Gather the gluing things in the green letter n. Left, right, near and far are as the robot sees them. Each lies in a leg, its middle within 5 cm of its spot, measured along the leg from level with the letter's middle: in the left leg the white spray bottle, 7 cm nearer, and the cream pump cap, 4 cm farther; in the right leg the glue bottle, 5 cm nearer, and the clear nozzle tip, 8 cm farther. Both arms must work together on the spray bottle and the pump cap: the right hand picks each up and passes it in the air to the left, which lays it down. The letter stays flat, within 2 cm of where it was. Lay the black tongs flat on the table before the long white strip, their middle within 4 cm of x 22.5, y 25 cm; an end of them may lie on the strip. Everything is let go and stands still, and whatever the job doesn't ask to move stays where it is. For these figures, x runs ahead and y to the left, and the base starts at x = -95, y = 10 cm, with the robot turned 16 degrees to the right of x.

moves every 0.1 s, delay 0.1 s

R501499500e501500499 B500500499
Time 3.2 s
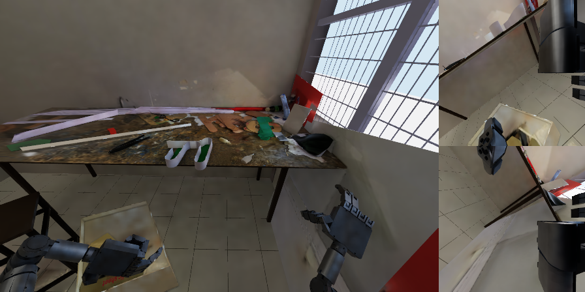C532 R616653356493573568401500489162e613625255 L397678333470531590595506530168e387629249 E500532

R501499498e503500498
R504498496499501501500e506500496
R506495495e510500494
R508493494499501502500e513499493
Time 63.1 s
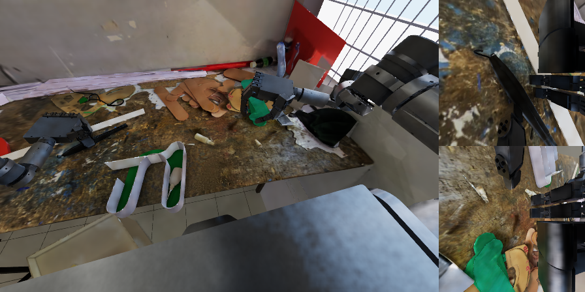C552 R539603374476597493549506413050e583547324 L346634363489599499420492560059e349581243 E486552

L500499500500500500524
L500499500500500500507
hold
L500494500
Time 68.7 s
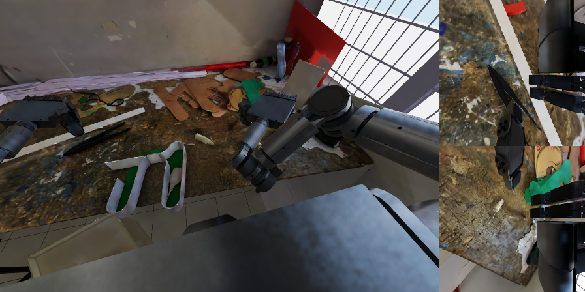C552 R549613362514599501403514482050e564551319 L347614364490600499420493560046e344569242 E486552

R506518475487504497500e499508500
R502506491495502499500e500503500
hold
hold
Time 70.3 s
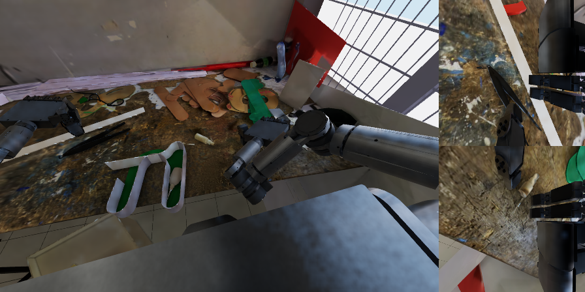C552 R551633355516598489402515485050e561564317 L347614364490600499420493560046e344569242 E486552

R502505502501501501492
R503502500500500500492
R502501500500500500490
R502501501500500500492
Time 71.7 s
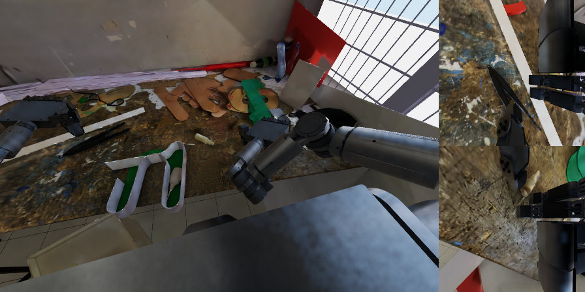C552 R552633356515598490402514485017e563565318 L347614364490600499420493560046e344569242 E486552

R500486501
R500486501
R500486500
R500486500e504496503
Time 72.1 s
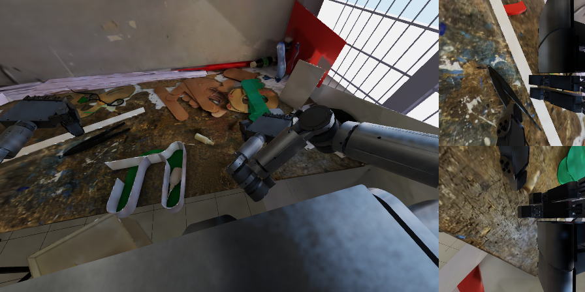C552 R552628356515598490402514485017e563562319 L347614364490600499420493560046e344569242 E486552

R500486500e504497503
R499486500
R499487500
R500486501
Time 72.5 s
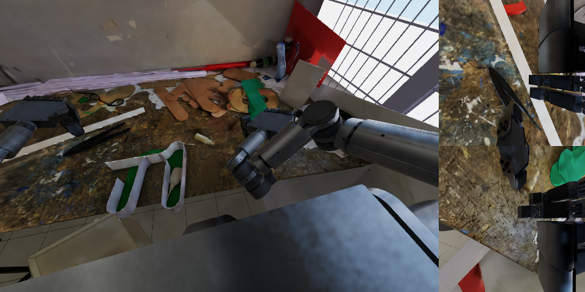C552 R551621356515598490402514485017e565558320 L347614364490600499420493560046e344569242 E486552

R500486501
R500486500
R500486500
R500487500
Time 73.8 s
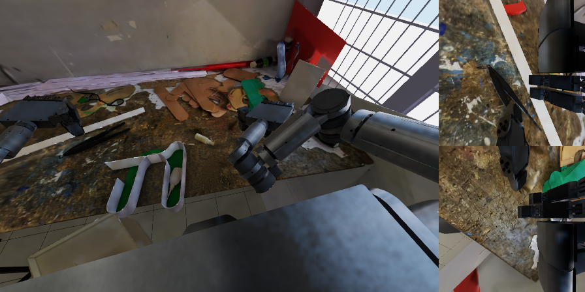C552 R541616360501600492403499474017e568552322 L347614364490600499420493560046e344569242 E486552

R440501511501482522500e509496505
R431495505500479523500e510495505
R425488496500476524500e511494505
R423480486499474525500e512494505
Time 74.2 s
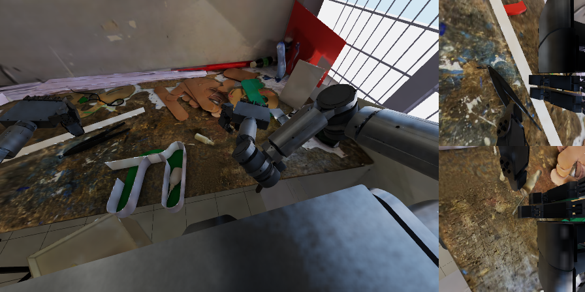C552 R510614362469594488423467445017e572550324 L347614364490600499420493560046e344569242 E486552

R426474475498473524500e512494505
R431468464498472522500e512494505
R440465454498472519500e511494504
R451465447498473517500e511494504
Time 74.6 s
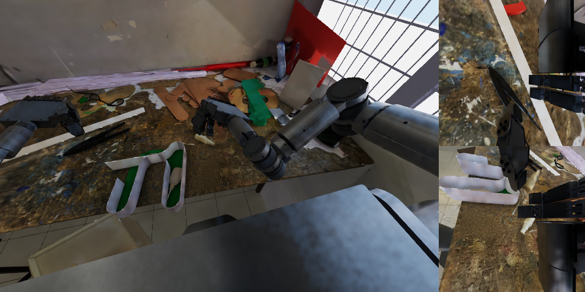C552 R479601346449579466468445422017e577548326 L347614364490600499420493560046e344569242 E486552

R462466443498474515500e511495503
R474470445498476511500e511495503
R483475450498479508500e509495502
R490480458499483507500e507496502
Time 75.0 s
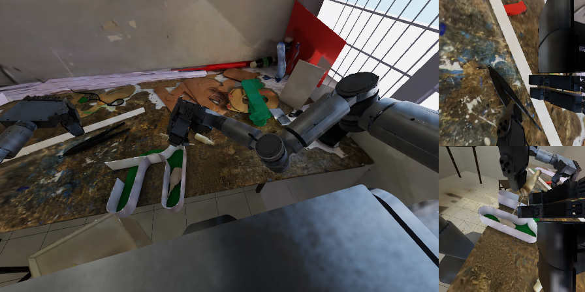C552 R466588322452567444509440420017e581546327 L347614364490600499420493560046e344569242 E486552

R495487469500488505500e505497501
R499493483500493502500e503498501
R500497494e501499500
hold
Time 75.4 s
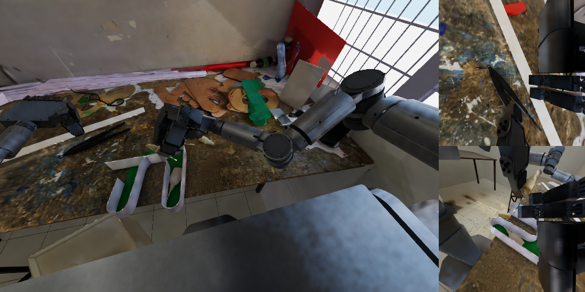C552 R465584313456565437522440423017e583545328 L347614364490600499420493560046e344569242 E486552

hold
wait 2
L503498502501501500500e500500500
L512494506503504499500e501502501
L524488510506508498500e502505501
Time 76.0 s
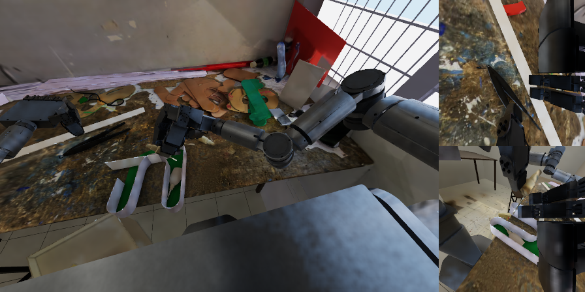C552 R465584313456565438522440423017e583545328 L348613365490600501422492562046e345570242 E486552

L536482513508511497500e503507502
L547476514510514496500e504509503
L555470512512516496500e505510503
L561465507514519495500e505512503
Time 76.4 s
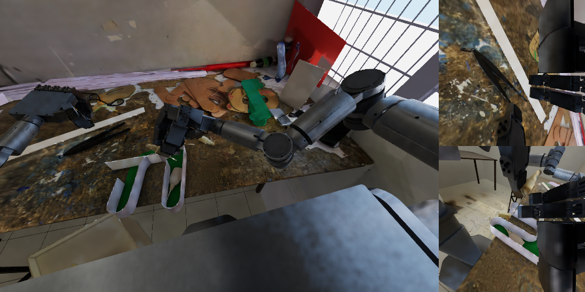C552 R465584313456565438522440423017e583545328 L368603370498598518436485575046e346574243 E486552

L565462501515521495500e506514502
L568459494516522495500e507514503
L567457485516523495500e508516502
L565457475517524497500e508517501
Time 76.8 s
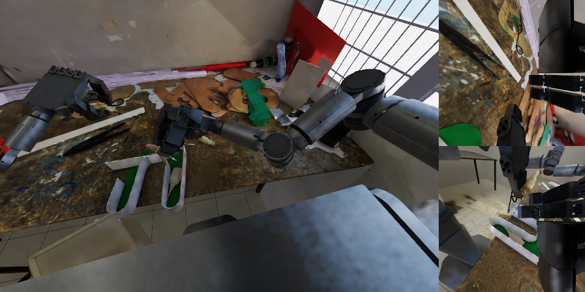C552 R465584313456565438522440423017e583545328 L398584368516591539463469587046e349580244 E486552

L559461468517524498500e508517501
L553466461515523499500e508516500
L546472456515522501500e508517499
L540478452515521502500e509516499
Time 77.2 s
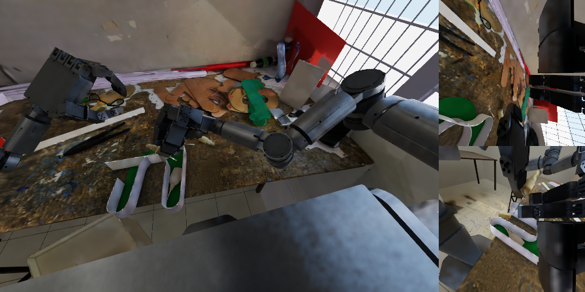C552 R465584313456565438522440423017e583545328 L423569350533579551495447585046e352587244 E486552

L533486452513520503500e508515498
L526493453512518504500e508514498
L521499455511516505500e507513496
L516504459509514506500e507512496
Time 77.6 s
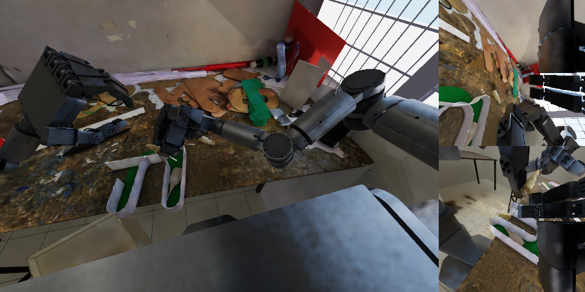C552 R465584313456565438522440423017e583545328 L436565329544572554522433571046e356593243 E486552

L512507464508512506500e506511496
L508509471507509506500e505509496
L505509477505507505500e504507497
L502507484503505504500e503505498
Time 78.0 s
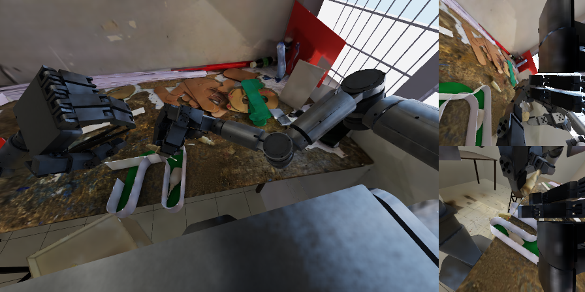C552 R465584313456565438522440423017e583545328 L440569316546570555538429559046e358597242 E486552

L501504491502502502500e502503499
L500501497e500501499
hold
hold
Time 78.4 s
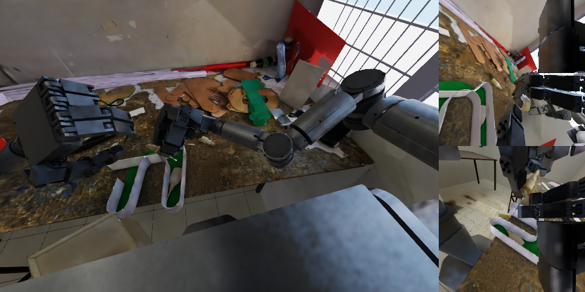C552 R465584313456565438522440423017e583545328 L440570313546570555541429557046e359599241 E486552

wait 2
L510503502500499499500e504503501
L530511505502496496500e512511498
L544517503504494495500e517516495
L536514499502496496500e514513496
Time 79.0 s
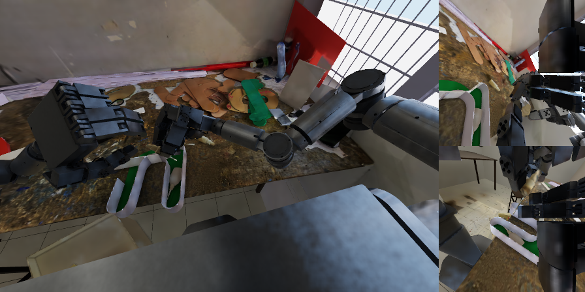C552 R465584313456565438522440423017e583545328 L450574316545566561534425557046e361601241 E486552

L516506498e506505499
L503501499
hold
hold
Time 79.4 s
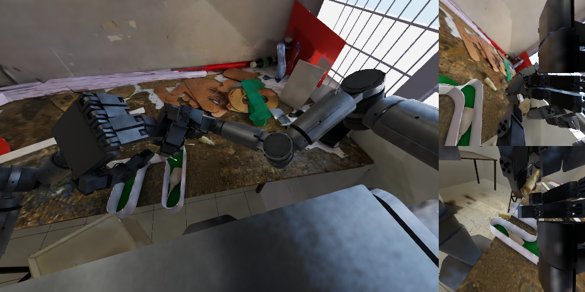C552 R465584313456565438522440423017e583545328 L455576315545565561532424556046e364604240 E486552

hold
L501499500500500500489
L502498500500500500489
L501498500500500500471
L501499500500500500474
L501500500500500500494
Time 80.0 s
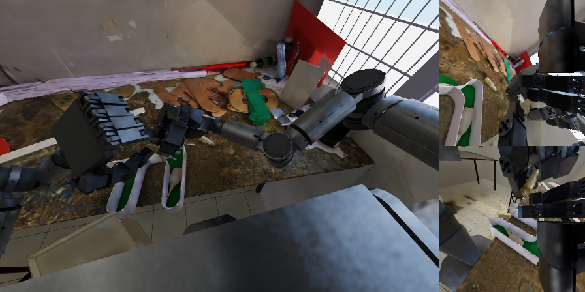C552 R465583313456565438522441422017e583545328 L455576315545565561532424557008e364604240 E486552

hold
hold
hold
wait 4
L500499500500500500526
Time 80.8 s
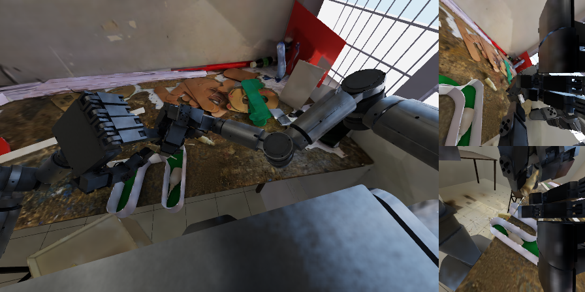C552 R465583313456565438522441422017e583545328 L455576315545565561532424557009e364604240 E486552

L500499500500500500526
L500500500500500500507
hold
hold
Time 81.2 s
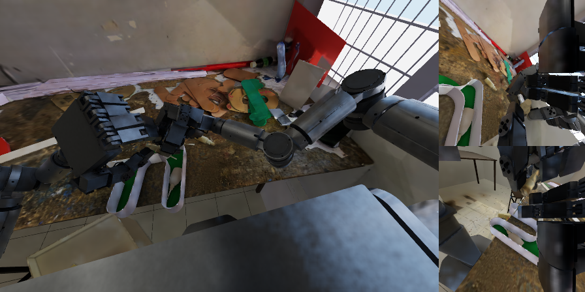C552 R465583313456565438522441423017e583545328 L455576315545565561532424557036e364604240 E486552

hold
L500499499
L501499498
L501499498
L501499499
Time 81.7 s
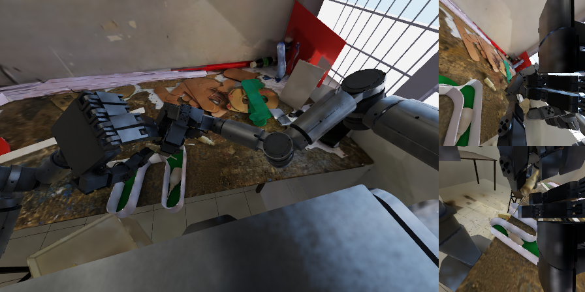C552 R465583313456565438522441423017e583545328 L455575315545565561532424557036e364604240 E486552

L500499500500500500473
L500499500500500500473
L500500500500500500495
hold
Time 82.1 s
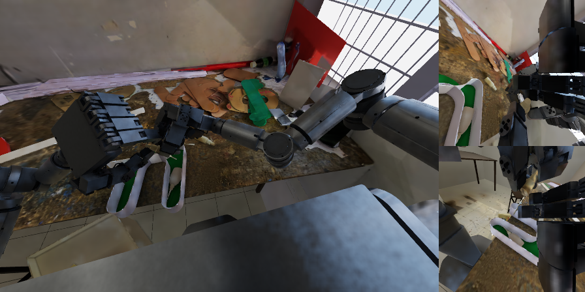C552 R465583313456565438522441423017e583545328 L455576315545565561532425557009e364604240 E486552

hold
hold
hold
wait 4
R500500500500500500540
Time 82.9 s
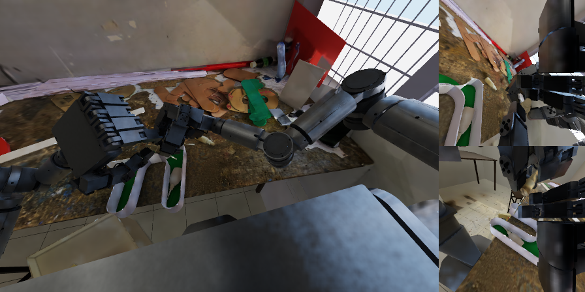C552 R465583313456565438522441423017e583545328 L455576315545565561532425557009e364604240 E486552

R500500500500500500540
R500500500500501500513
hold
hold
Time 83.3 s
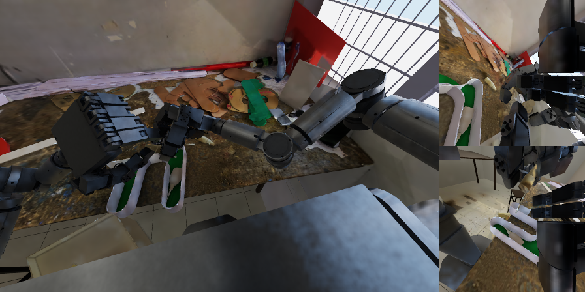C552 R465584313456565438521441422057e583545328 L455576315545565561532424557009e364603240 E486552

hold
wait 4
L495501499498499502500
L489503498496498504500
L487505497495498505500
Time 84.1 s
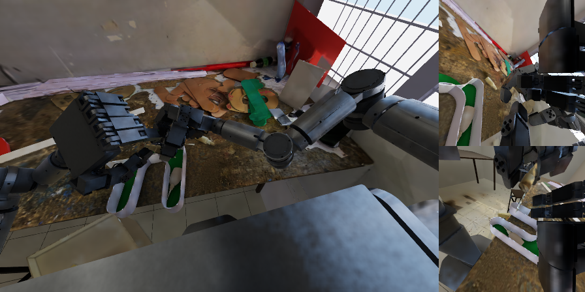C552 R465584313456565438522441422057e583545328 L453576314543568560533427560009e361602239 E486552

L487505497495498505500
L489503499496498504500
L489504499496498504500
L488505499495498505500
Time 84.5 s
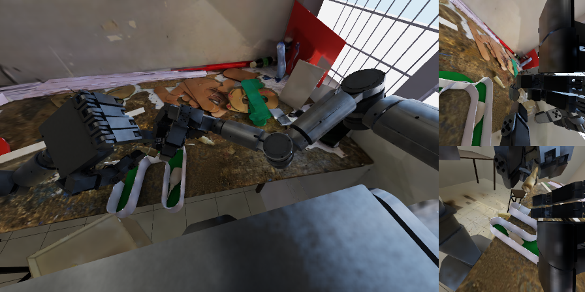C552 R465584313456565438522441422057e583545328 L448578313536575556536434566009e354597236 E486552

L487505499495498505500
L487505499495498505500
L490504499497498504500
L490504500497498504500
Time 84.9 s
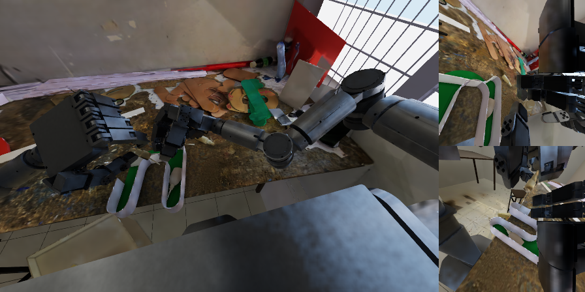C552 R465584313456565438522441422057e583545328 L443580313530581551538441571009e349591234 E486552

L489505500495498505500
L487506500495497505500
L487506500495497505500
L491504500496499504500e491482497
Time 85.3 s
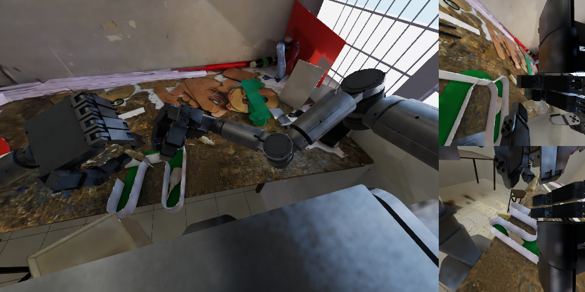C552 R465584313456565438522441422057e583545328 L438582313522586545539449577009e344585232 E486552

L492504500496499503500e492482498
L489505500495498504500
L487506501495497505500
L488506502495497505500
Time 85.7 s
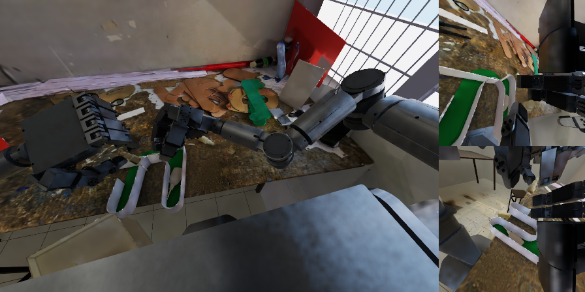C552 R465584313456565438522441422057e583545328 L434584313516590540539457582009e341578230 E486552

L491504502497498504500
L492504501497499504500
L490506502495498505500
L489507503495497505500
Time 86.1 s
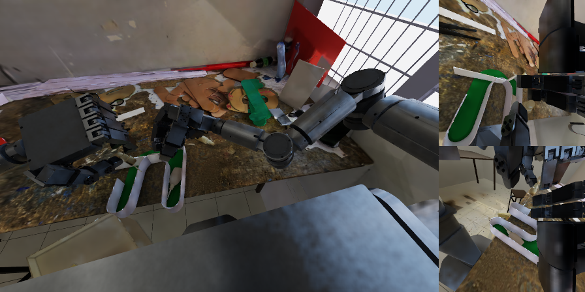C552 R465584313456565438522441422057e583545328 L430587313508594534540466585009e339574230 E486552

L488507502495498505500
L492504501497499503500
L492504502497498503500
L490507503495498505500e499489501
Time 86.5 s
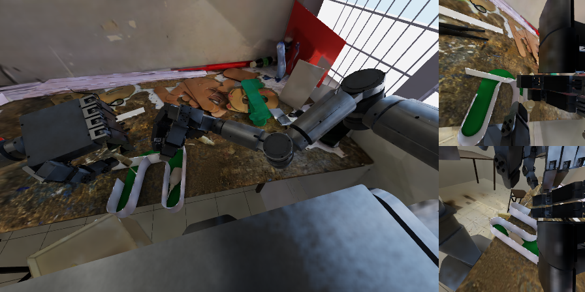C552 R465584313456565438522441422057e583545328 L426589314502596528539474588009e339570230 E486552

L489508504495498505500
L488507504495497505500
L493505502497498504500
L494504503497499503500
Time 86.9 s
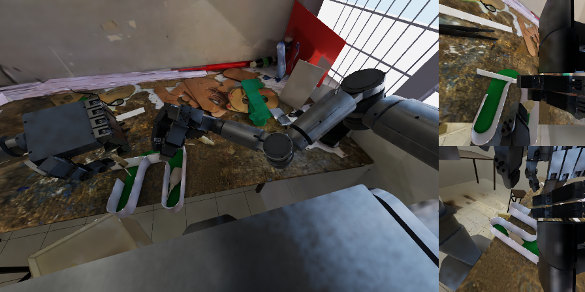C552 R465584313456565438522441422057e583545328 L422592315495598521537482591009e338566231 E486552

L492506503496498503500
L492506503496498504500
L493505503496499504500e503507506
L494504503497499503500e503510506
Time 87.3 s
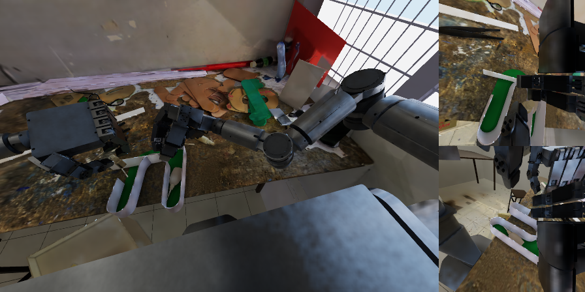C552 R465584313456565438522441422057e583545328 L418595317488598514535491593009e339566232 E486552

L495505503498499502500
L496504502498499502500
L497503502498499502500
L497503502498499502500
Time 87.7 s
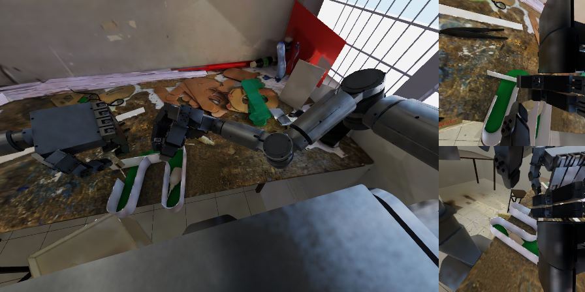C552 R465584313456565438522441422057e583545328 L416597318485598510535495594009e340568234 E486552

L497503502e503508504
L496503502499499502500e503510504
L497503502
L498502501498500501500
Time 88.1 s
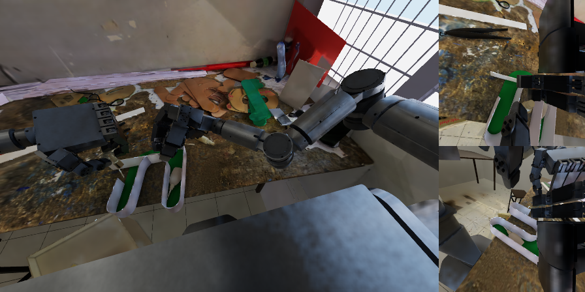C552 R465584313456565438522441422057e583545328 L415598319483598508533498594009e341569235 E486552

L498502501
L498501502499499501500
L498502501
L498501501499500501500e503507504
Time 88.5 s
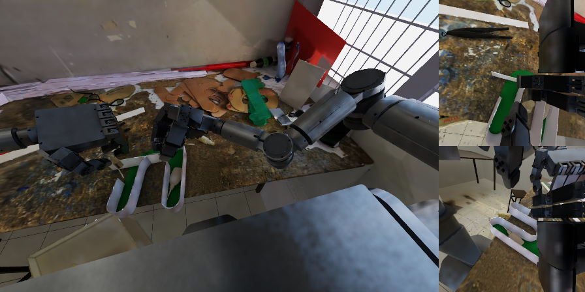C552 R465584313456565438522441422057e583545328 L414599319481598506533501595009e341570237 E486552

L499501501e504508504
L499501502500500501500
L498502501
L499502501499499501500
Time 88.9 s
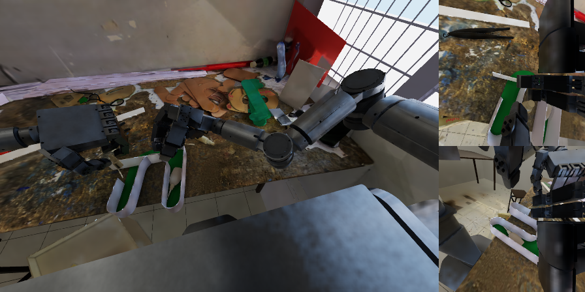C552 R465584313456565438522441422057e583545328 L413600319480598505533502595009e342571238 E486552

L499501501
L499501501
L499501501499500501500
L499501500e503506504
